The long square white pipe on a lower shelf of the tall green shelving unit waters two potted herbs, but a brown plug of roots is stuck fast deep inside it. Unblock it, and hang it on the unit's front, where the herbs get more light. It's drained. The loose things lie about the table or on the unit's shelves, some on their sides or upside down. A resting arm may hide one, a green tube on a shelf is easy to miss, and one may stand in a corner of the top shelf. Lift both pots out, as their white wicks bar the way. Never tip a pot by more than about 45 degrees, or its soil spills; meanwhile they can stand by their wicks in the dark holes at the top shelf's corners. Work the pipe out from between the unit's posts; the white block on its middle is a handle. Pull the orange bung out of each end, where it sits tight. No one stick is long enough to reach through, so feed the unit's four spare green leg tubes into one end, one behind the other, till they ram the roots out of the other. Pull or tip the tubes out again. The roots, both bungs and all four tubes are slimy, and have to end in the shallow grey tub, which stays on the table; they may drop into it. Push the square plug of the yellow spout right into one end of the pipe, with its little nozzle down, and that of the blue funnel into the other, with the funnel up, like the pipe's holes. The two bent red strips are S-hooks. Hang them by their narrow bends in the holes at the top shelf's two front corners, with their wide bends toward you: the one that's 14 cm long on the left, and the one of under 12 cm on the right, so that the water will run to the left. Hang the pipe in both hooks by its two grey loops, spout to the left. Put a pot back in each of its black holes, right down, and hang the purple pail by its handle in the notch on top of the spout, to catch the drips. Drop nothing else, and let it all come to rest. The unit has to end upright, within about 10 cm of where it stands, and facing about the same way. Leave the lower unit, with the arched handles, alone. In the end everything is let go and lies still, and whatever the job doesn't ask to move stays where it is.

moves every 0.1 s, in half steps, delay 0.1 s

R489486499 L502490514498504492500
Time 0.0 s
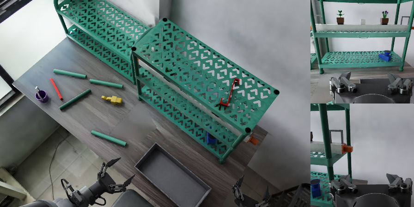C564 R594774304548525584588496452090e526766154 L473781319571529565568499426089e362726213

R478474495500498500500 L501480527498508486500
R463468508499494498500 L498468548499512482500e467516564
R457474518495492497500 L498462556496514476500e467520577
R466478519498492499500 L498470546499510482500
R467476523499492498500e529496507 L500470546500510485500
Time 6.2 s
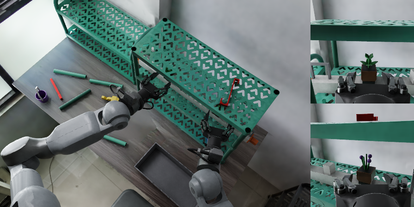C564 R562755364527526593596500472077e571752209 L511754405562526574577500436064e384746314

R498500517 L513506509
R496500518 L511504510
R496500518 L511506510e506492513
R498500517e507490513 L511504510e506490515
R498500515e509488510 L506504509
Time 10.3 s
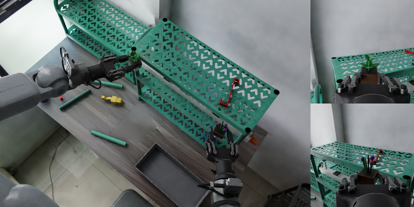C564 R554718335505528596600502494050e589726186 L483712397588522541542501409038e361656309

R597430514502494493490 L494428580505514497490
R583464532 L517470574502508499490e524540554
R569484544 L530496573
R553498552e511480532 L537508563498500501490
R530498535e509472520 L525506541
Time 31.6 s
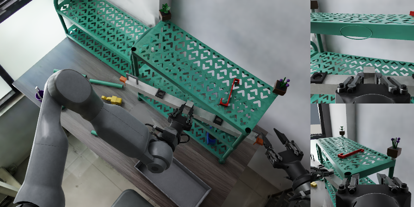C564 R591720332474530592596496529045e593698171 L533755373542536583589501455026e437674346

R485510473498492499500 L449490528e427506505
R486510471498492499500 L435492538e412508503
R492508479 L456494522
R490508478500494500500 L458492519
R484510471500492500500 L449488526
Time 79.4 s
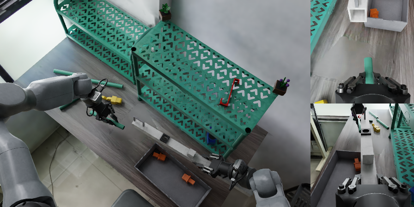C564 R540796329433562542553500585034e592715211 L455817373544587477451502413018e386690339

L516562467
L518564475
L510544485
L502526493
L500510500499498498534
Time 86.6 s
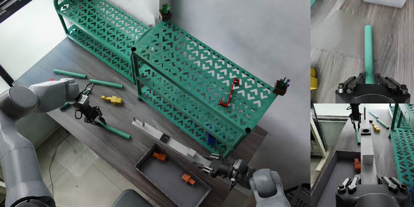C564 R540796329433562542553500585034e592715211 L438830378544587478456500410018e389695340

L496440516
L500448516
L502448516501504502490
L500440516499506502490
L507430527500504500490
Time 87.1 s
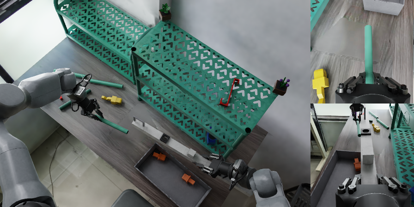C564 R540796329433562542553500585034e592715211 L437818381543587477454499411018e384690338

L503456520
L506454521502504501490
L503444520501506502490
L511440526
L506454521502502501490
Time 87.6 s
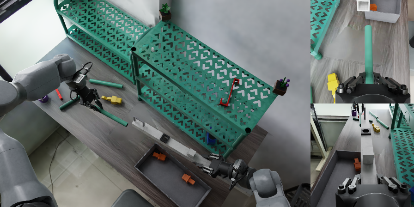C564 R540796329433562542553500585034e592715211 L438802386541588475450499414018e382684337

L508462514
L512470507500502500490
L513476503
L512480505500502500490
L511482503
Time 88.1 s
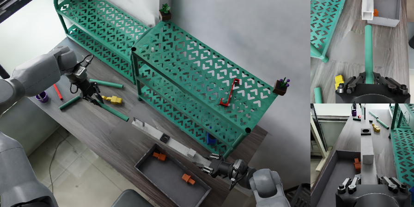C564 R540796329433562542553500585034e592715211 L440794389540588475448499414018e382682336

L509486504
L510490499
L514494496
L515496494
L509498496
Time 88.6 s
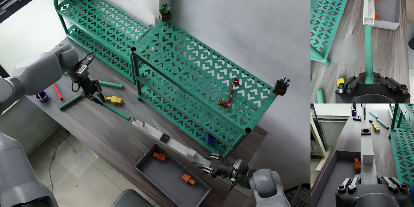C564 R540796329433562542553500585034e592715211 L443791389540588475448499415018e382681336

L506498498
hold
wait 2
L512500497501502502490
L519500493
L518500491
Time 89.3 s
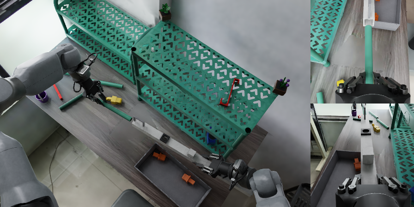C564 R540796329433562542553500585034e592715211 L445791388539589474448498415018e383680336

L513500493500502500490
L513500493
L514500492
L514500492
L514500492
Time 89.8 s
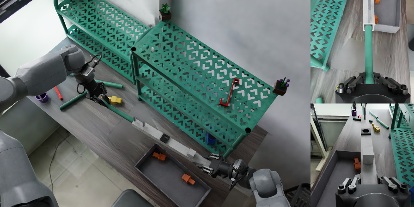C564 R540796329433562542553500585034e592715211 L448791386539589474447498415018e383680337

L511500495
L506500498
hold
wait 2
L514500492
L527500485
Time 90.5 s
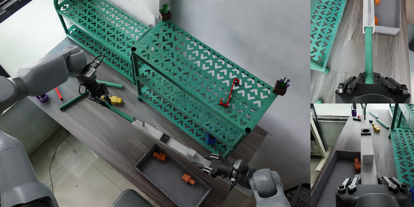C564 R540796329433562542553500585034e592715211 L450791385538589474447498415018e384680337

L546500471
L556502462
L543500468
L543500468
L553502467
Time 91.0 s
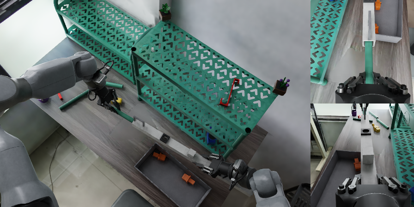C564 R540796329433562542553500585034e592715211 L460792378538589474447498415018e386678338

L546500469
L538500471
L541504468
L533502475498502499524
L513502486498502499524
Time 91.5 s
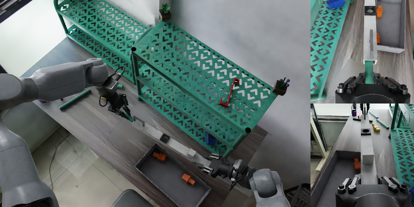C564 R540796329433562542553500585034e592715211 L472791372539589474447499415019e389677339

L499504496500500500519
L499502498500500500505
L494482502
L489462505
L485444512501494498500
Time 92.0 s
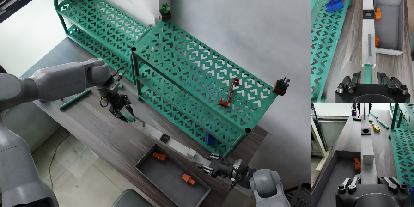C564 R540796329433562542553500585034e592715211 L472789371539588474446499416040e387677338

L481436513503486495500
L485456512504476491540
L492476508503468489540
L490488503503466487536
L493486504505466486517
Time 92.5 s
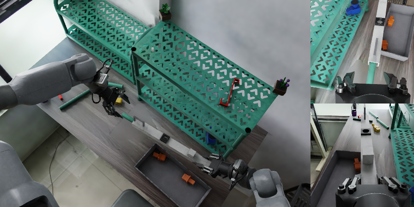C564 R540796329433562542553500585034e592715211 L469778376549586486465505406077e373679330

L493488504505464486507
L495486503505466486500
L495484503504466484500
L497482505506466484500
L497484503505466486500
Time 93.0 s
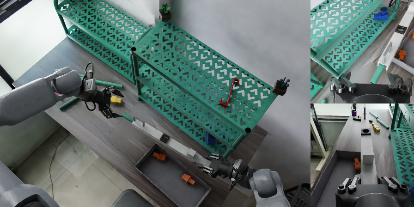C564 R540796329433562542553500585034e592715211 L466775379560579510500512401088e358692315

L499482502505466486500
L497482505506466484500
L497484503504466484500
L497484505505466486500
L497482505507466486500
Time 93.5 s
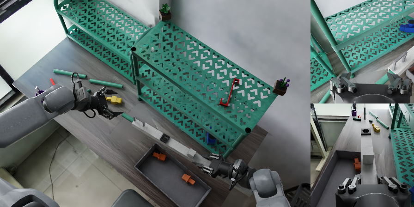C564 R540796329433562542553500585034e592715211 L463772382562571532531515406088e350705302

L496486501505466486500e486518464
L496488501502466485500e489504474
L494496508503466487500
L491508513501466487500
L491524521497466488500
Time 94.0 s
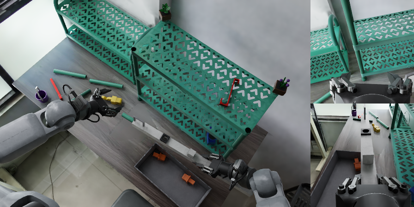C564 R540796329433562542553500585034e592715211 L460768386554561558565513425088e348711295

L490538532495466489500e511470543
L488548540494466491500e517448564
L478556541492464494500
L478554543494464491500
L476546542494468493500
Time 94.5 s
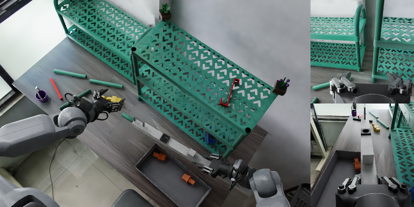C564 R540796329433562542553500585034e592715211 L458777396539558571587501451088e352707305

L480534528496480499500e513550503
L495536526494476493500e517604485
L488538542496466491500
L487548545493462487500
L484548548493464489500
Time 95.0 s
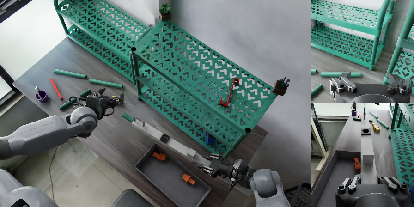C564 R540796329433562542553500585034e592715211 L453787405522560577597494477088e359722308

L484548548495464489500
L483548546493462489500
L487550543490464492500
L489550544486466493500
L494554539479468497500
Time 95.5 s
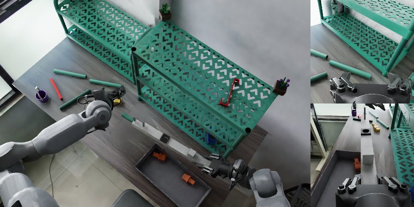C564 R540796329433562542553500585034e592715211 L449799417501565576598485511088e375743308

L498554538474470503500e599546532
L501552537474472503500e605534536
L500550533475474500500
L495536522484482500500
L496530518488486501500
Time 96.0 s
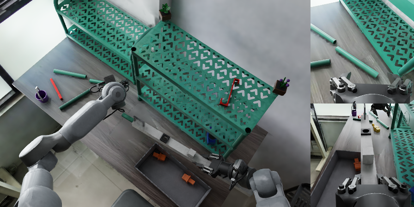C564 R540796329433562542553500585034e592715211 L448811425484579559592491537088e398752316

L499530513486486502500
L503526512486488502500
L499522511490490501500
L498520509492492502500
L499514504494494502500
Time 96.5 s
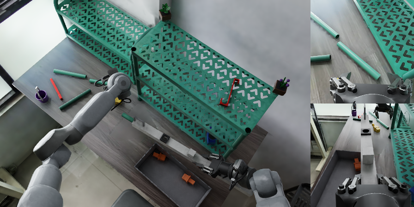C564 R540796329433562542553500585034e592715211 L448816429477584549588496548088e410751322

L501512504494496502500
L501514504494494502500
L502514506494494500500
L502514506494494500500
L499510502
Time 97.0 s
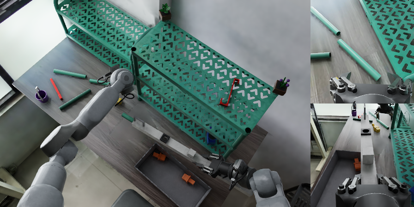C564 R540796329433562542553500585034e592715211 L448819431474586544585499552088e415750324

L502506499
L501504498
L504502499
L504502499
L504502499
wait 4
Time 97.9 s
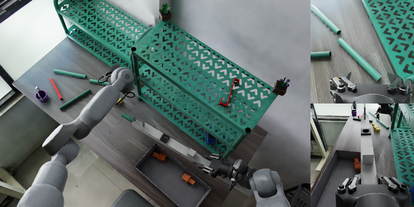C564 R540796329433562542553500585034e592715211 L448820431474587542585500553088e417749325

hold
L495514505
L491526513
L485534512
L487532512
L488528509
L490522509
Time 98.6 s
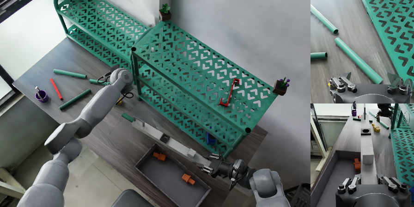C564 R540796329433562542553500585034e592715211 L446826434474587543585499553088e419748326

L491518506
L493510504
L495510503
L496510507
L493514506
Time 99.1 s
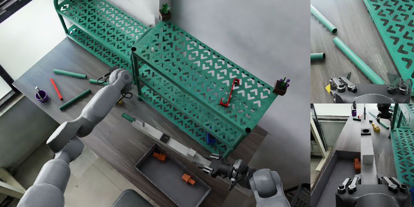C564 R540796329433562542553500585034e592715211 L445830435474587542585499553088e421747327

L493514506
L494508502
L498502501499498502460
L498500501501498502460
L500500500500498500460
